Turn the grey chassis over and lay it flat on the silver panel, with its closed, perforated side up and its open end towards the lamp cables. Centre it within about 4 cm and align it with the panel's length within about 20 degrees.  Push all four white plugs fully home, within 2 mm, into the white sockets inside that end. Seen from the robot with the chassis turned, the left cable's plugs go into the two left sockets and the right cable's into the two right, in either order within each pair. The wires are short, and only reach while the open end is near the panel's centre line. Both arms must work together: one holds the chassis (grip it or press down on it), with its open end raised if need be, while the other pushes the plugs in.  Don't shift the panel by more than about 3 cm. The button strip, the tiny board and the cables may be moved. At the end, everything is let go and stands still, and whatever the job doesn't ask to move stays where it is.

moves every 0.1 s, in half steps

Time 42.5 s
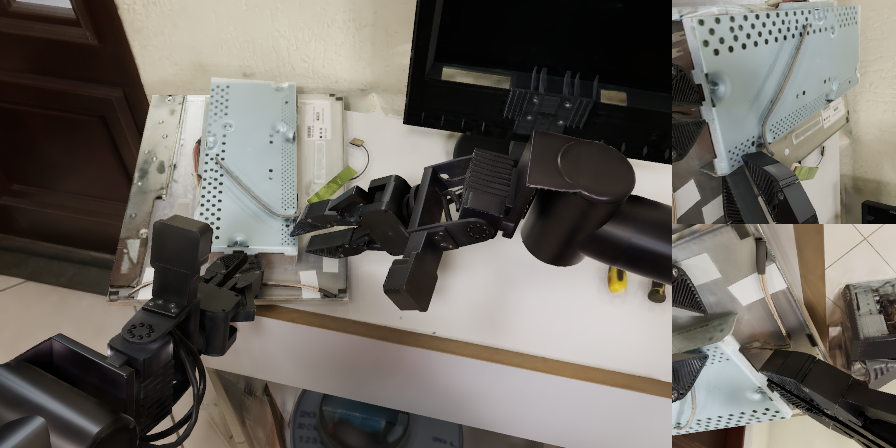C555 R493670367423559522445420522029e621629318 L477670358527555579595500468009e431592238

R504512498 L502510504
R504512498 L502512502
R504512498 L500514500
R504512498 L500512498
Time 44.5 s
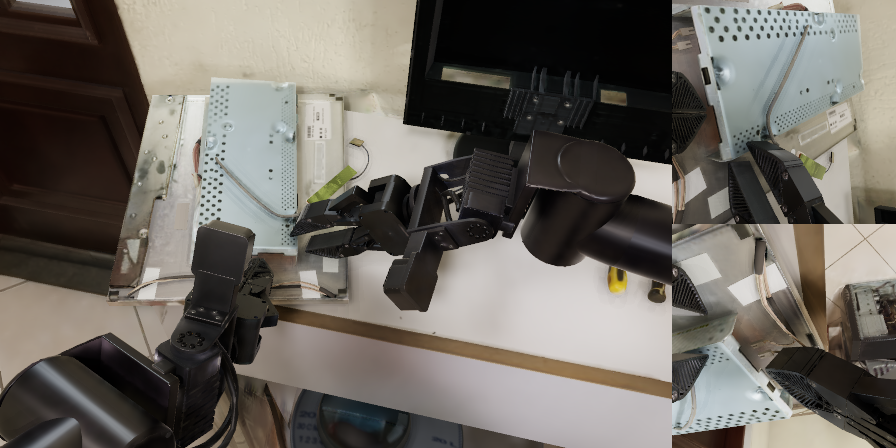C555 R493670367423559522445420522029e621629318 L480669355513558580597511476001e431592238

R504512498 L518486502502498504500
R506512499 L516488501
R506512501 L518488502504500504500
R504512498 L514488501
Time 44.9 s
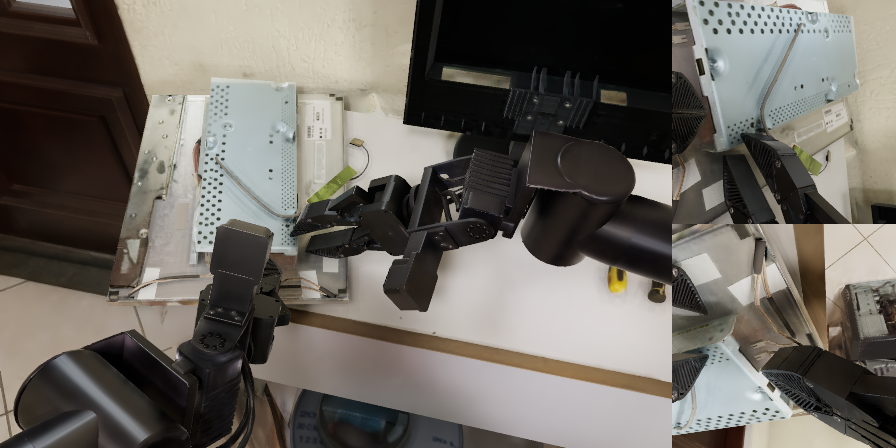C555 R493670367423559522445420522029e621629318 L483667354510558581597514478001e430589242

R504512498 L516492499500500502500
R504512500 L510492501e498484520
R504512500 L508492503
R504512498 L503490506
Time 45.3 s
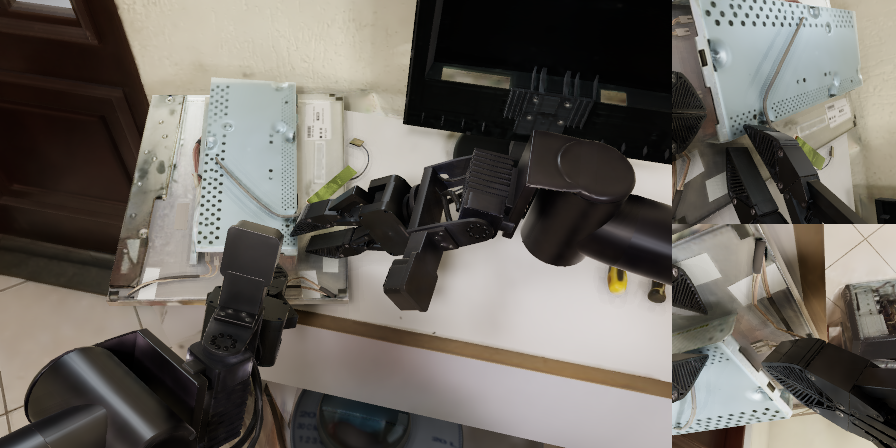C555 R493670367423559522445420522029e621629318 L484668354509559580597514478001e430587245

R504512498 L503490506
R504512500 L502492504
R504512498 L502492504
R504512498 L504494504
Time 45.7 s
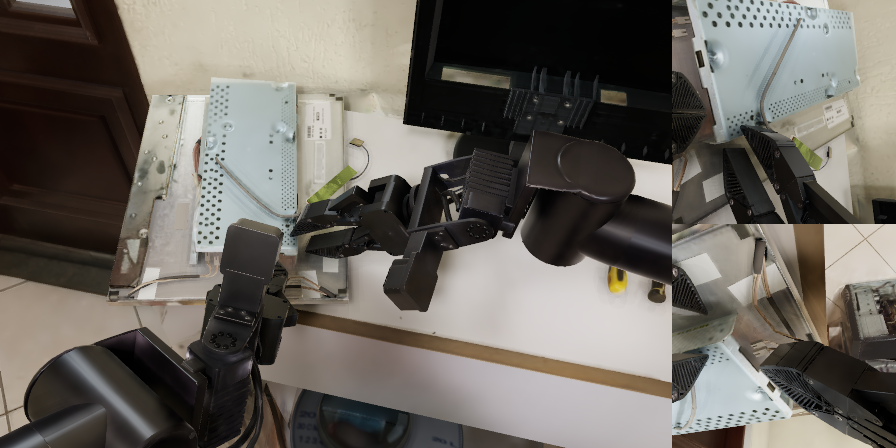C555 R493670367423559522445420522029e621629318 L484667354509558581597514479001e430587245

R504512498 L502496502
R504512498 L500500500
R504512500
R504512500
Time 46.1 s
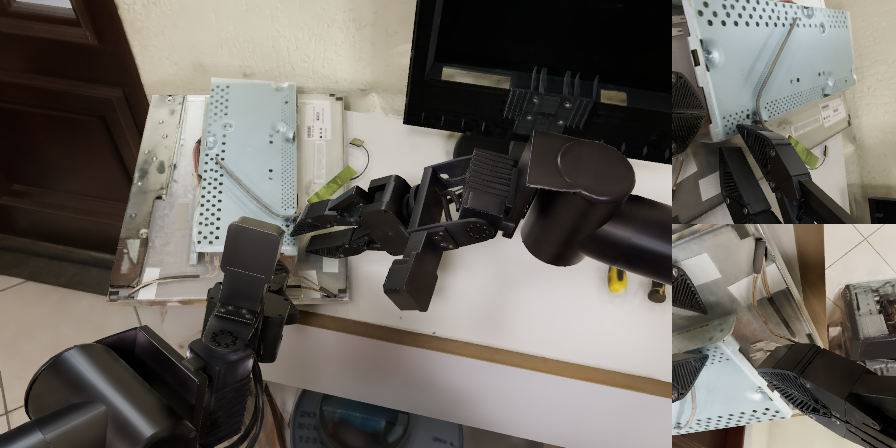C555 R493670367423559522445420522029e621629318 L485667354510558581597514478001e430586245

R504512498
R504512498
R504512498 L499500508500506500500
R504512498 L501500514498510500500
R504512498 L494498518498508502500
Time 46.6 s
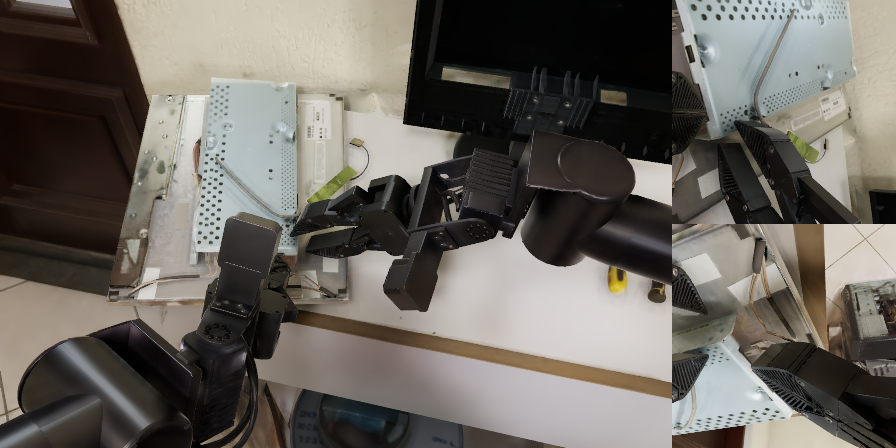C555 R493670367423559522445420522029e621629318 L485667356513559580596513474001e430585246

R504512498 L497496512500506502500
R504512498 L497498510
R504512498 L497500512
R504512498 L497502508
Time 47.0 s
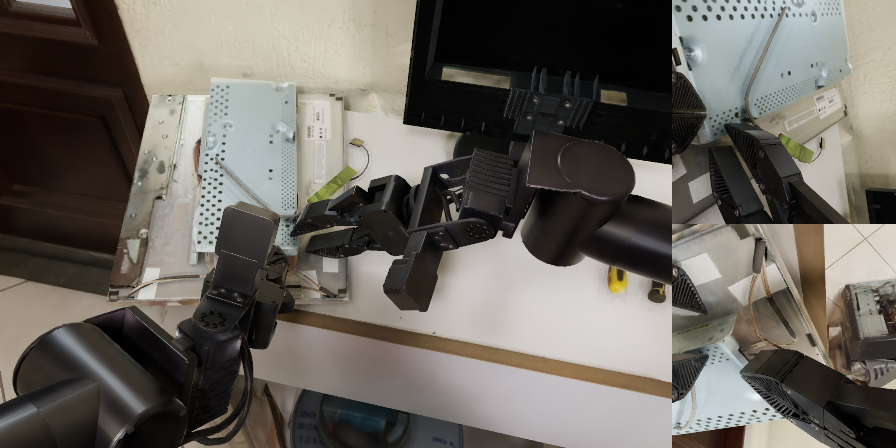C555 R493670367423559522445420522029e621629318 L485666358515559579595514472001e430583249

R504512500 L497502508504500500500
R504512498 L497500510508500501500
R504512498 L498502506
R504512498 L498502504
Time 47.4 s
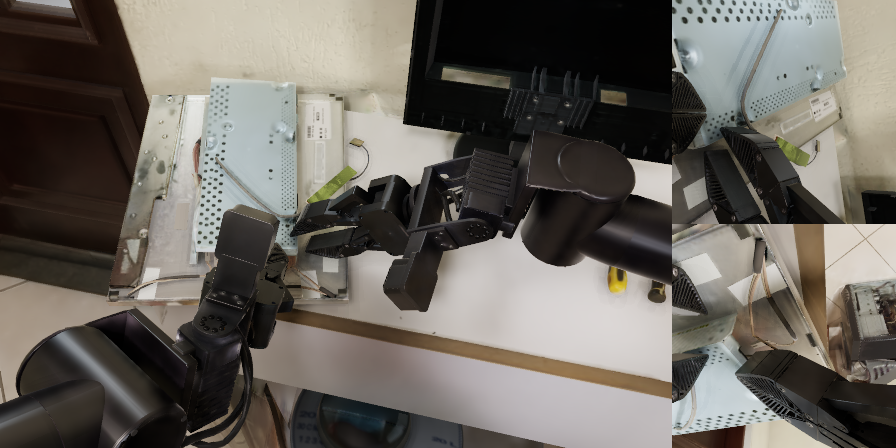C555 R493670367423559522445420522029e621629318 L485666359514556581595515473001e430582251

R504512498
R504512498
R504512498
R504512498
R504512498
R504512498
R504512498
R504512498
R504512498
R504512498
R504512498
R504512498
R504512498 L500500498500502500514
R504512498 L500500496500502500509
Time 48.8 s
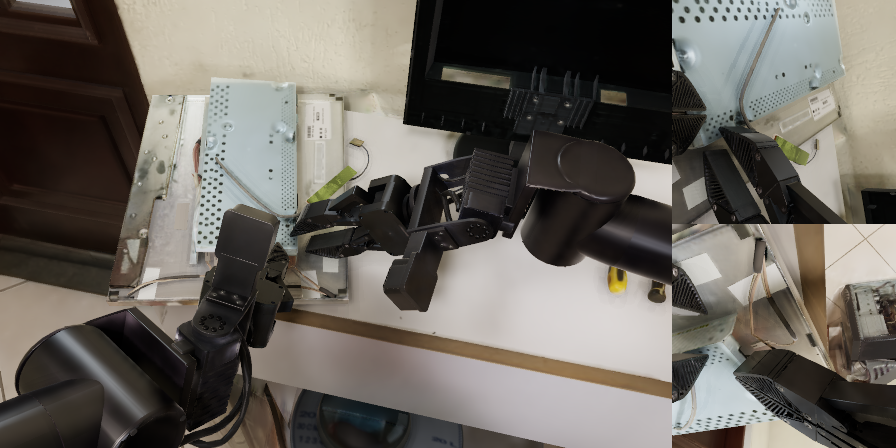C555 R493670367423559522445420522029e621629318 L484666359515556581595515472005e430584249

R504512498 L497494486500500500506
R504512498 L498490476
R504512498 L488484477503510488500
R504512498 L476482480504522478500
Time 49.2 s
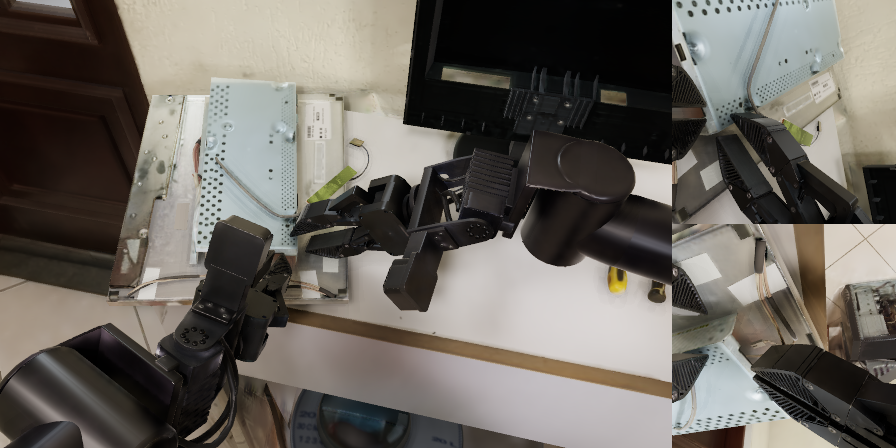C555 R493670367423559522445420522029e621629318 L485665354525555579592512462008e432597233

R504512498 L452494480502516480500
R504512498 L456508480499512488500
R504512498 L467510485499512490500
R504512498 L475506490501510492500
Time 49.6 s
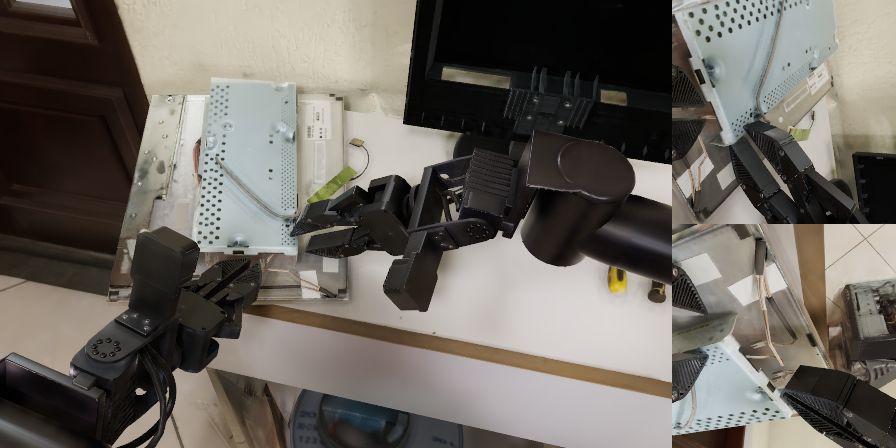C555 R493670367423559522445420522029e621629318 L478664351539552576588504452008e436602223

R504512498 L484512497500506496500
R504512498 L494516499498504496500
R504512498 L500516500498504498500
R504512498 L500512504500504498500
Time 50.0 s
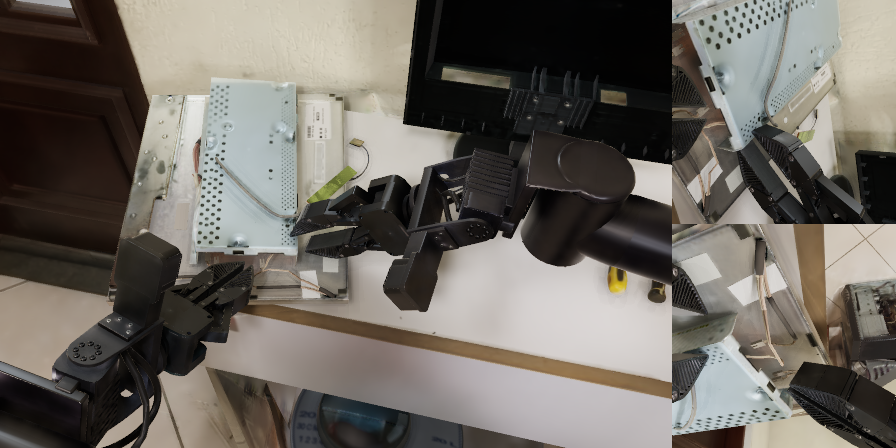C555 R493670367423559522445420522029e621629318 L476666351542551575587502450008e436602224

R504512498 L502512502500506496500
R504512498 L500514502498506498500
R504512498 L500510502
R504512498
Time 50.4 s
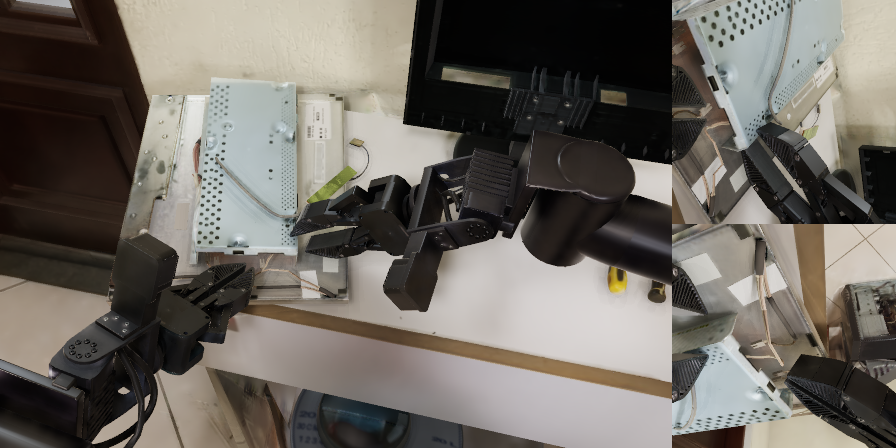C555 R493670367423559522445420522029e621629318 L477668352546550574585501447008e435601226

R504512498
R504512498
R504512498
R504512498
R504512498
R504512498
R504512498
R504512498
R504512498
R504512498
R504512498
R504512498
R504512498 L505504508
R504512498 L512508519500498500500
R504512498 L512506519
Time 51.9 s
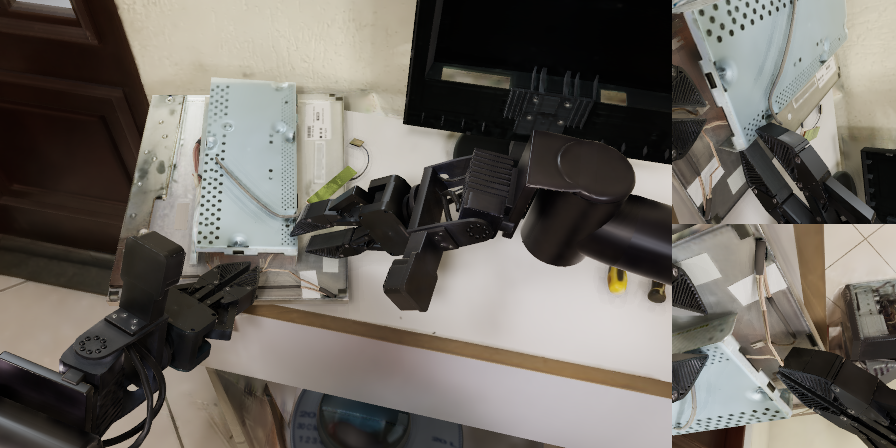C555 R493670367423559522445420522029e621629318 L478670354545550574585500448008e434601229

R504512498 L509504515
R504512498 L503506508
R504512498 L501508506
R504512498 L500510504
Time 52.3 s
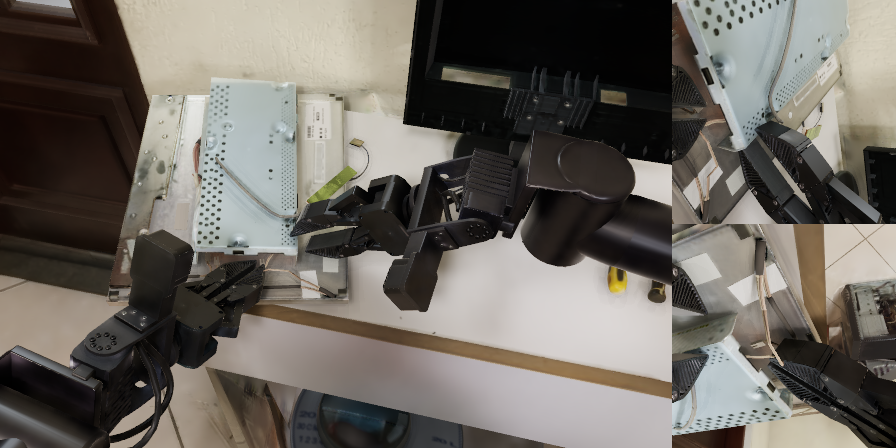C555 R493670367423559522445420522029e621629318 L479672355546550573585500447008e433600232

R504512498 L500510504
R504512498 L498506504
R504512498 L498504500e502508496
R504512498 L498504498500498500492e502508494
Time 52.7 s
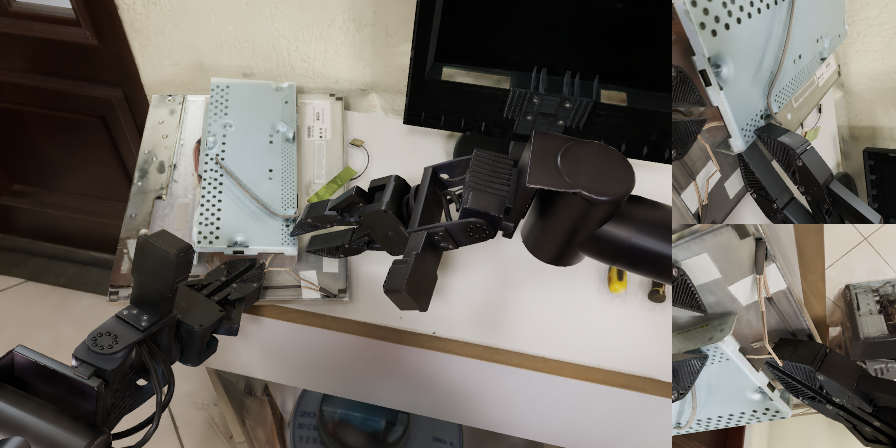C555 R493670367423559522445420522029e621629318 L479672356545550574585500448006e433601233

R504512498 L498504498500498500492
R504512498 L500504498
R504512498 L500504498
R504512498 L500504498
R504512498 L500504498
R504512498 L499498494
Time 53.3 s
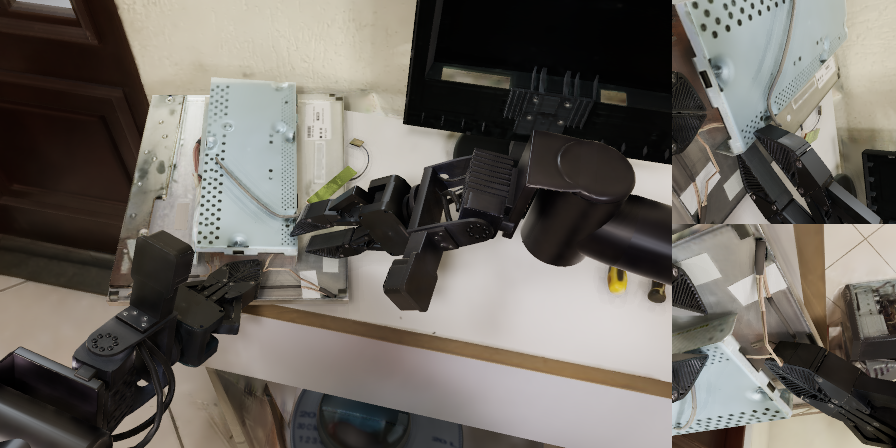C555 R493670367423559522445420522029e621629318 L479672356545549574585500448000e433601233

R504512498 L497490492
R504512498 L499482494499502508500
R504512498 L504476496501504514500
R504512498 L510468499502506518500
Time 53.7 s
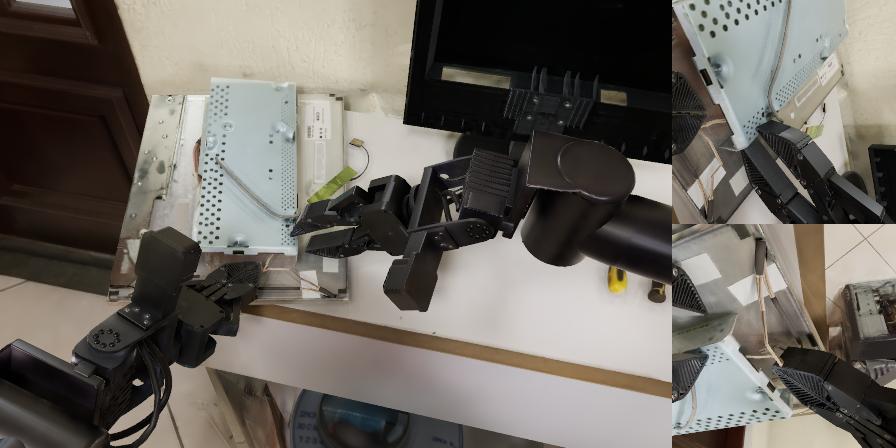C555 R493670367423559522445420522029e621629318 L479670354543553573585505447000e433599231

R504512498 L514464497502506520500
R504512498 L512472501503504512500
R504512498 L508484505
R504512498 L500494504
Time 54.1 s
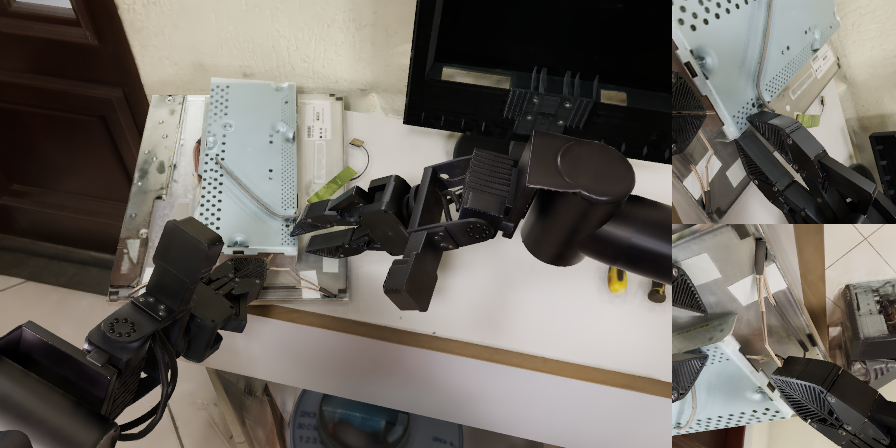C555 R493670367423559522445420522029e621629318 L481667353540557572582512445000e433598230

R504512498 L500492504
R504512498 L500492504
R504512498 L500492504
R504512498 L500494502
R504512498 L502496502
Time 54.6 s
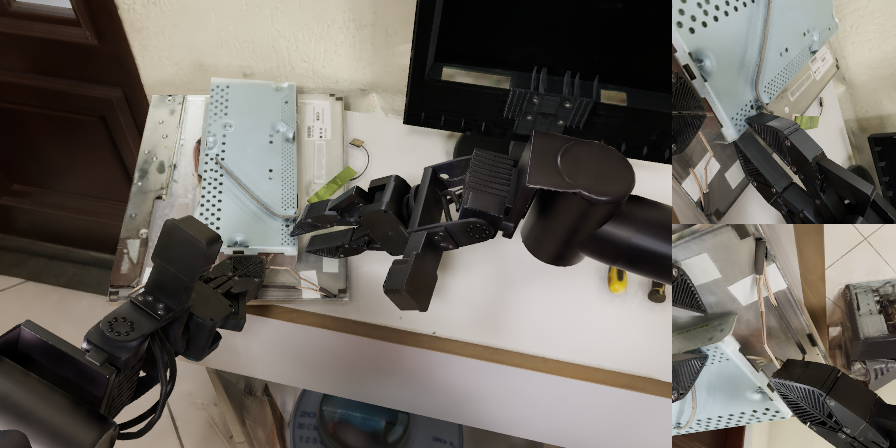C555 R493670367423559522445420522029e621629318 L480666354540556572582513445000e433598230

R504512498
R504512498
R504512498
R504512498
R504512498
R504512498
R504512498
R504512498 L499498508500502500500
R504512498 L499498514500504500500
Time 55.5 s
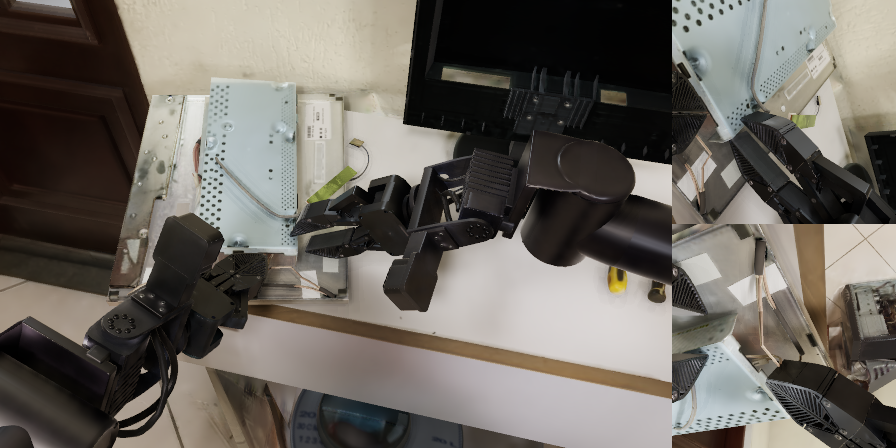C555 R493670367423559522445420522029e621629318 L481666355541556572582513444000e433597231

R504512498 L495498516500506500500
R504512498 L495500508
R504512498 L495500508
R504512498 L499500510
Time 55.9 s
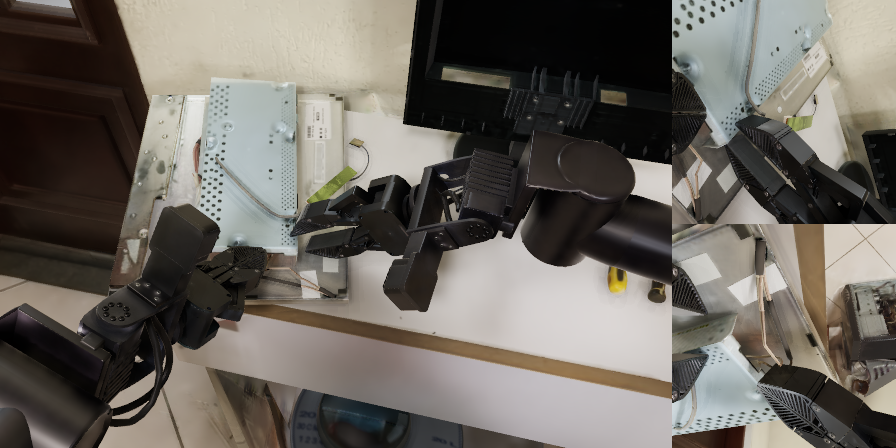C555 R493670367423559522445420522029e621629318 L481666357542556571581512442000e432595234

R504512498 L497500514506500501500
R504512498 L497500514512502501500
R506512499 L497502508508502501500
R504512498 L496500504
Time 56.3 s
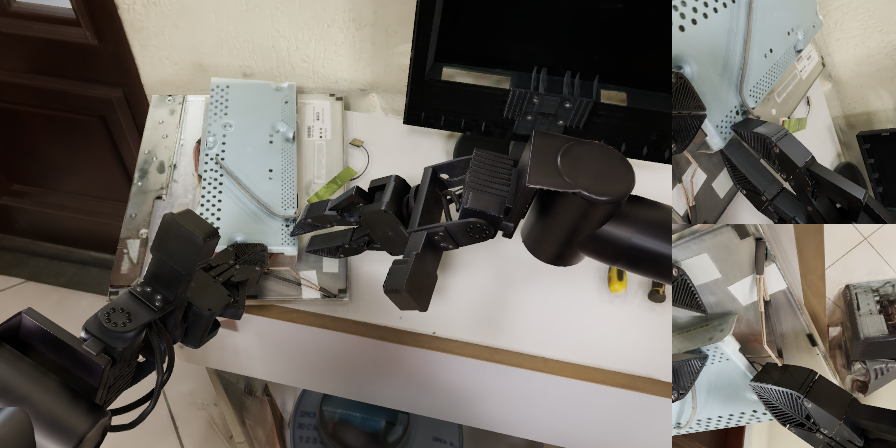C555 R493670367423559522445420522029e621629318 L481666358543553573580515442000e431594237

R504512498 L496498504
R504512498 L496496504
R504512498 L496496504
R504512498 L496498502
R504512498 L498498502
